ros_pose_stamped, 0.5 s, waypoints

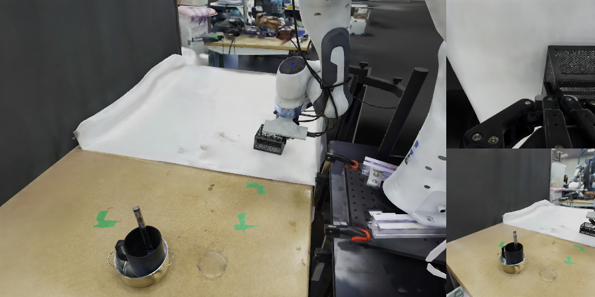R 343 -271 54, -2 -34 -94, 100 -8 0, 4. Camera 324 585 622, 23 -77 -59, -96 -29 0
pose: {position: {x: 0.3429, y: -0.2711, z: 0.0544}, orientation: {x: 0.724, y: 0.668, z: -0.126, w: 0.119}}
gripper: {position: 0.0035}

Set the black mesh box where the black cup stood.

pose: {position: {x: 0.3422, y: -0.2706, z: 0.0822}, orientation: {x: 0.724, y: 0.668, z: -0.127, w: 0.118}}
gripper: {position: 0.0000}
